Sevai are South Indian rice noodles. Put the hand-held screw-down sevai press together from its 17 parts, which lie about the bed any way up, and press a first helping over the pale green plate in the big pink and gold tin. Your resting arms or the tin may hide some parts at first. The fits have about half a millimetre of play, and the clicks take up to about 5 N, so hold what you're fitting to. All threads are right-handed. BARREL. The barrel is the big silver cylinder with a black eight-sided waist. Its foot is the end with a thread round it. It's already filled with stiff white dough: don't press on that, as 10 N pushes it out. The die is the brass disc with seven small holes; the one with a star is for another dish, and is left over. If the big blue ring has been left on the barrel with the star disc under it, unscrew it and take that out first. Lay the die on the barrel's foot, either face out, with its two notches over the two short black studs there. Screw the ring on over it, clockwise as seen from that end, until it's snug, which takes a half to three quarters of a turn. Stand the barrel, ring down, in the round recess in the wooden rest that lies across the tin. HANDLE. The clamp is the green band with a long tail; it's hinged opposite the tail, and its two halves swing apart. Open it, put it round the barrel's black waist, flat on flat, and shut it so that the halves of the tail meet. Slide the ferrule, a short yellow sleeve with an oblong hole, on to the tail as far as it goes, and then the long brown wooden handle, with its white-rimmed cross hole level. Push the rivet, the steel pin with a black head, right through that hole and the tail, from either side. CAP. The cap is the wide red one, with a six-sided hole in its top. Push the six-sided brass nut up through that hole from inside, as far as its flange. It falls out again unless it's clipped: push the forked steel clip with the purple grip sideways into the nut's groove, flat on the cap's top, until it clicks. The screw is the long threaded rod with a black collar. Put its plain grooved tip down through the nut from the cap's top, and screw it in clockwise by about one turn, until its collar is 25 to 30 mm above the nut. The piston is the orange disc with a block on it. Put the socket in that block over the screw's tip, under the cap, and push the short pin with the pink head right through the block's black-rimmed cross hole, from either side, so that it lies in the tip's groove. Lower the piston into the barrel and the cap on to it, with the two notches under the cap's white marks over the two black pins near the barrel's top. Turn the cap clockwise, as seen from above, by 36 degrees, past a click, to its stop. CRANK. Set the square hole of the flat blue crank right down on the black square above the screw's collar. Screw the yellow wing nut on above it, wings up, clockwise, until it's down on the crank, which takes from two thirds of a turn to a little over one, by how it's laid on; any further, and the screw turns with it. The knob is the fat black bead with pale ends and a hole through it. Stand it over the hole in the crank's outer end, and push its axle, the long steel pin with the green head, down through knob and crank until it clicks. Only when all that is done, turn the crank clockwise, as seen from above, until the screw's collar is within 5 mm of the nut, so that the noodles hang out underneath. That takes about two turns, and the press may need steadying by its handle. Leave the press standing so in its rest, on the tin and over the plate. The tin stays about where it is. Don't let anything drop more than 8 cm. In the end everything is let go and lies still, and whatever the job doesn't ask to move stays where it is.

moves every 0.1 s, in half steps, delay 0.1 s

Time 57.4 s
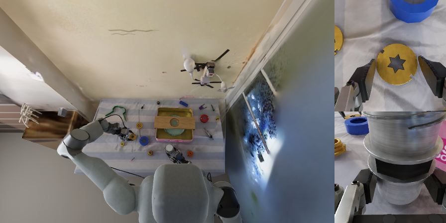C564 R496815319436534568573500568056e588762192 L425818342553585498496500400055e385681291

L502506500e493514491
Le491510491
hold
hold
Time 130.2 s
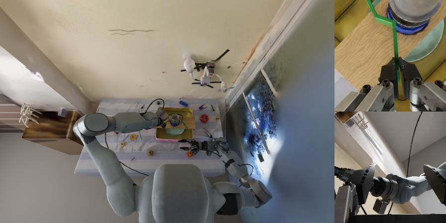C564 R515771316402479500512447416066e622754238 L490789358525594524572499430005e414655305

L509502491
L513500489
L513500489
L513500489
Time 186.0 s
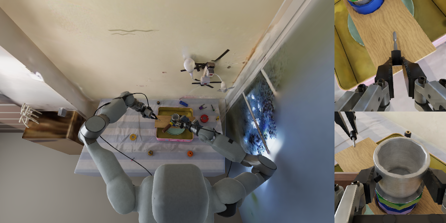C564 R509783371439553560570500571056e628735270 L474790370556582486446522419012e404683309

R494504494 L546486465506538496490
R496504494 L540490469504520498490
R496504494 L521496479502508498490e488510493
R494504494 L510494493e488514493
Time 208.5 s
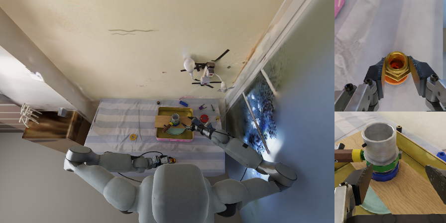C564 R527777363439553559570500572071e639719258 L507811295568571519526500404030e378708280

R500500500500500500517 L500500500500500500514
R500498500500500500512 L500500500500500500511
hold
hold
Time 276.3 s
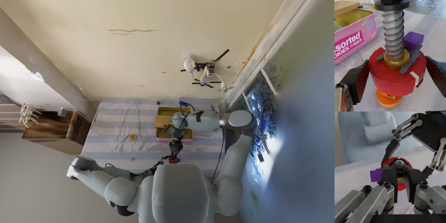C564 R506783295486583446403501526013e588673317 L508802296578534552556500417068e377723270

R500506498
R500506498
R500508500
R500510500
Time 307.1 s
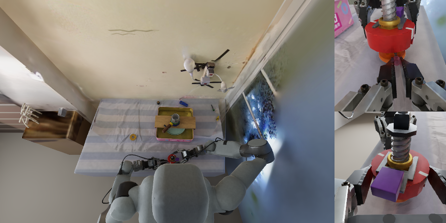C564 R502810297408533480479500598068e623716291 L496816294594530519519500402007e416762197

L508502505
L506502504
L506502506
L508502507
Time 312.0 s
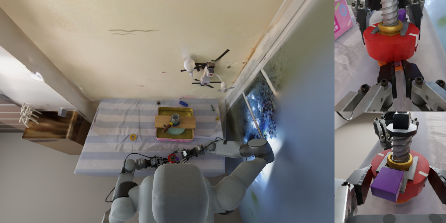C564 R502810298408533480479500598068e623716291 L500816296594530518519500402007e420765198

R500500496 L484500493
L484500495
L482500495
L482500493
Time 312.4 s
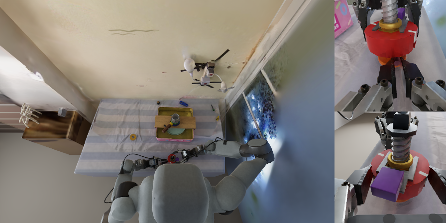C564 R502810297408533480479500598068e623716291 L498816295594530518519500402007e419764198

L484500493
L484500493
L490502495
L494502498
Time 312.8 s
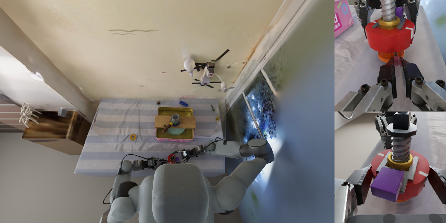C564 R502810297408533480479500598068e623716291 L495816294594530518519500402007e418763197

L498502498e492494495
L498500498
L498500496
hold
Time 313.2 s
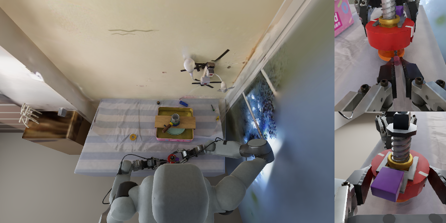C564 R502810297408533480479500598068e623716291 L495816294594530518519500402007e417763197

hold
L492500497502498500494
L484500497
L482502497
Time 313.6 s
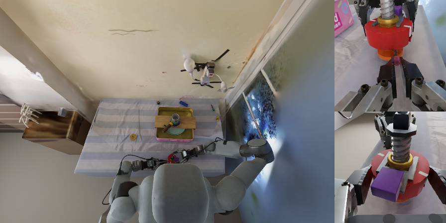C564 R502810297408533480479500598068e623716291 L494816294594530519519501402007e417762196

L484502497
L484502495e478488501
L484502497e474486502
L486504495
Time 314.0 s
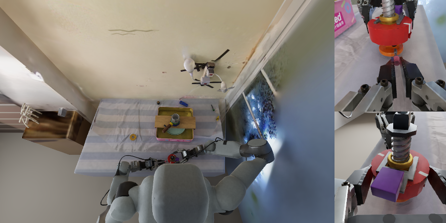C564 R502810297408533480479500598068e623716291 L490816294594530519520501402007e415760196

L494502496
hold
hold
hold
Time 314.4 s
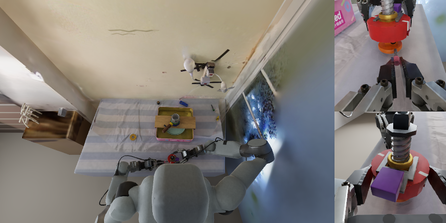C564 R502810297408533480479500598068e623716291 L490816293594530519519501402007e413760196

L508502503
L516502505
L520500505
L514498505
L514498505
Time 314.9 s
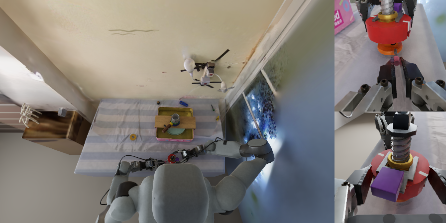C564 R502810297408533480479500598068e623716291 L492816293594530519519501402007e414760196

L516500507
L518498507
L514498505
L508498503
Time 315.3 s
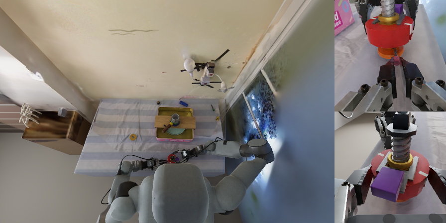C564 R502810297408533480479500598068e623716291 L494816294593530519520501402007e415761197

L504500502
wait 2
L504500502498498500494
L506500502
L506498500
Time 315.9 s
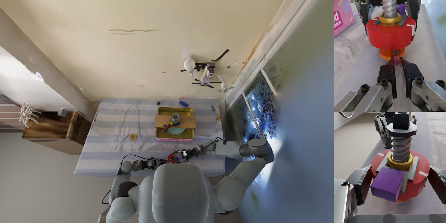C564 R502810297408533480479500598068e623716291 L495816295593530519520500402007e416762197

L506500500
L506500500
L506500500e516506497
L506500502e518508497
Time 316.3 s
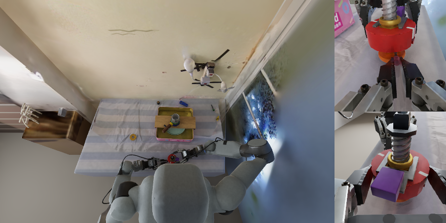C564 R502810297408533480479500598068e623716291 L496816295593530519520500402007e416762197

L506500504
L506502504
L506502504
L508500505
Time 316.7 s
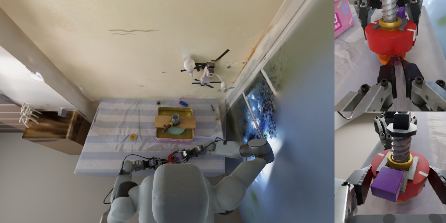C564 R502810297408533480479500598068e623716291 L498816295593530519520500402007e419763197

L508502507
L510502507
L510500507
L508500505
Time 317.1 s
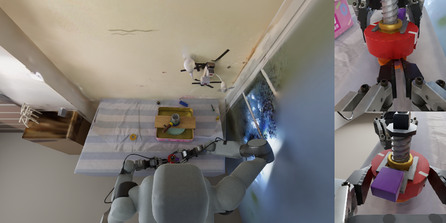C564 R502810297408533480479500598068e623716291 L499816296594530519520500402007e420764197

L510502505e520508497
L512502505e522510499
L500500500
L500500500
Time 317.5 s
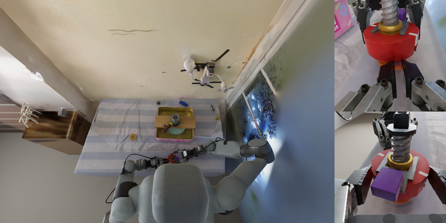C564 R502810298408533481479500598068e623716291 L501816296593530519520500402007e422765197

R498502498
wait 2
L500502502
L502502504500502502494
L504502504
L508502505
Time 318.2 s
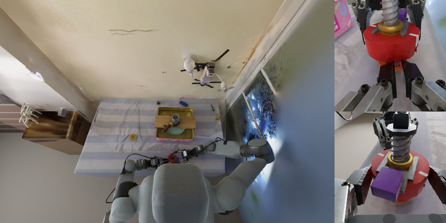C564 R502810298408533480479500598068e623716291 L501816296593531518519500402007e422765197

L500500500
R498500496
R498500496
hold
L504500502
L506502504
L508502505
L500500500
R498502496
R498502496
R498502496
R498502496 L504500502
R498502496 L506500504
R498502496 L508502503
R498502496 L500500500
R496502496
R498502496
R498502496
R496502496 L494500498500500500514
R496500496 L488498495500498498508
R498502496 L474492492500498498505
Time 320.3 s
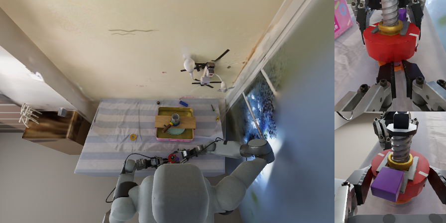C564 R502810298408533481479500598068e623716291 L501816296593531519520500402012e421765197

L466490492
L466492492
L478494495
L482494495e472486500
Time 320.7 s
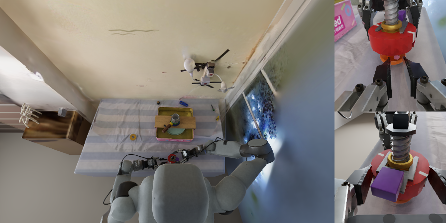C564 R502810298408533480479500598068e623716291 L495814295593530520521500402015e419763196

L484494495e468484502
L485498491
L489496491
L486496493
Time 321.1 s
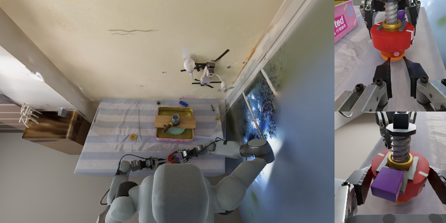C564 R502810298408533480479500598068e623716291 L492813295593530520521500402015e414760196

L484496495
L488496495e478488503
L494498498e482490503
L500500494
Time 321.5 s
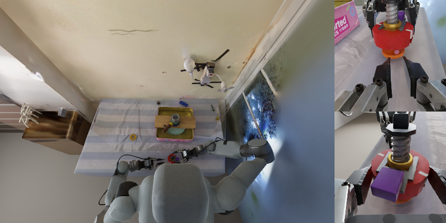C564 R502810298408533480479500598068e623716291 L489812294593530520521500402015e412759196

L502500496
hold
hold
R498500498500500500518 L500500498500502500540
R498500498500500500518 L500500498500502500540
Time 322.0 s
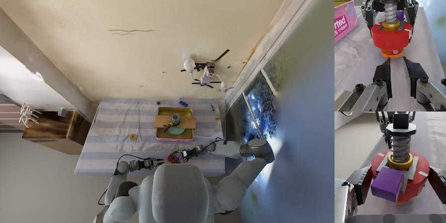C564 R502810298408533480479500598069e623716291 L490812294593530519520500402020e411758196

R498498500500500500515 L500500500500500500540
R498496504500500502505 L500500502500500500540
R498496504 L500500502500500500534
L500500500500500500521
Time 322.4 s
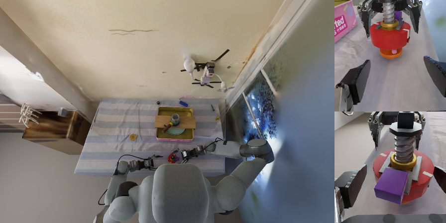C564 R502810297408533480479501598085e623716291 L490812294593530519520500402074e411758196

L500500500500500500508
hold
hold
hold
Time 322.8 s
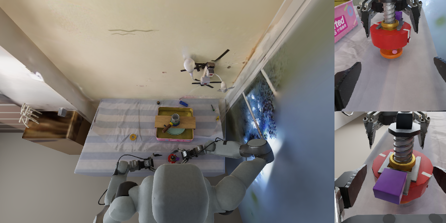C564 R502810297408533480479501598085e624716290 L490812294593530519520500402089e412757194

hold
R514494503 L504494498500492502500
R528490506 L508488497500482504500
R545482513 L515482489500476504500
R555476514e537486452 L517476487498472504500
R563474518e542488443 L519474487498468504500
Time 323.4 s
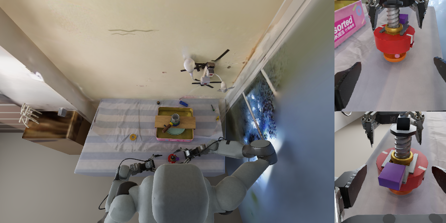C564 R510807298408533479478501598085e627714286 L492810294588533534536501407089e418753184

R563472518 L519472487500468504500
R553480515 L519474485498472502500
R543486515 L515478489498474502500
R521492509 L509486493500486502500
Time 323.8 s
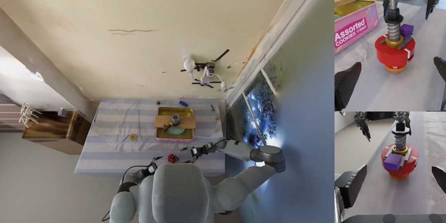C564 R520803301408532479478501598085e633711279 L495805292578536552555502416089e427745172

R510498507e507504484 L507494492e493484491
Re505506486 Le482494501
hold
hold
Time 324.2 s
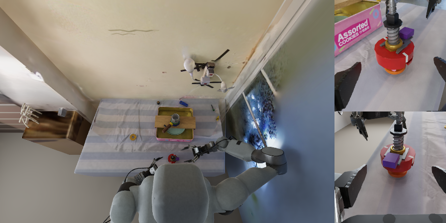C564 R521802301407532480479500598085e634711277 L495805292577536553556502417089e429743169

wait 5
L511504509493500510500
L521508517489500517500
L534498528489500519500
L538500531489500521500e494538532
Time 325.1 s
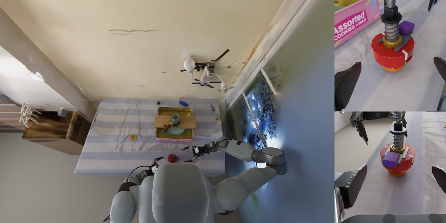C564 R521802302408532480479501598085e634711277 L498808293572549549556501417089e429745171

L538500529495502512500e494536532
L533504522500502504500
L525514518
L523516518
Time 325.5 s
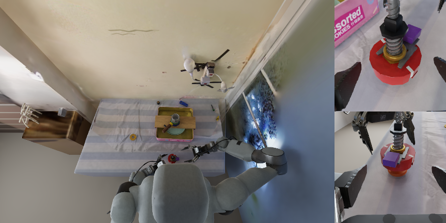C564 R521802302408532480479500598085e634711277 L505809298569555548556502417089e430750175

L513510511
L504504506
hold
hold
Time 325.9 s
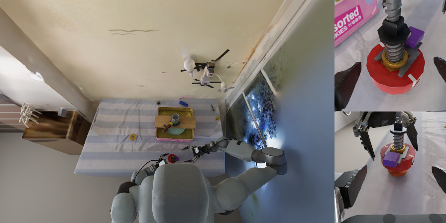C564 R522802301408532480479501598085e634711277 L506810299569554548556502417089e431752176

hold
L500502502500500500465
L500502500500500500465
L500500500500500500473
L500500500500500500486
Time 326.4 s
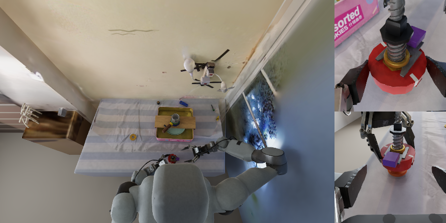C564 R522802301408532480479501598085e634711277 L506810299569554548556502417068e431753177

L500500500500500500486
L500500500500500500486
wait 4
L500494500
L500486500
L500470500
L500456500
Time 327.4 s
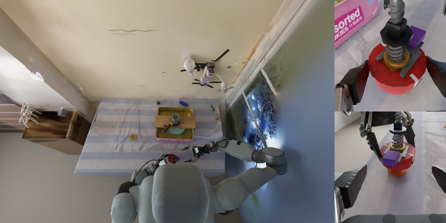C564 R522802301408532480479501598085e634711277 L506808299569555547556501417068e431752176

L502466502
L502484502
hold
hold
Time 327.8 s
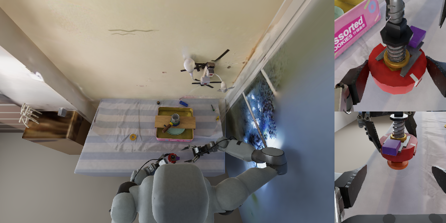C564 R522802301408532480479501598085e634711277 L506805299569555548556502417068e430752176

L498496500e494500502
L494496500e484498503
L486496503502502500490e472494506
L478494505e459492509
L469492510506502500490e445486512
